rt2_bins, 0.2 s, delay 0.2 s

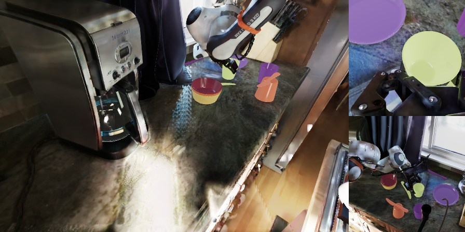R 591 -260 49, -18 -67 -72, -97 26 0, 69. Camera 230 534 422, 51 -59 -63, -74 -67 2

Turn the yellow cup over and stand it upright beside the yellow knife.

0 128 129 129 128 128 128 0
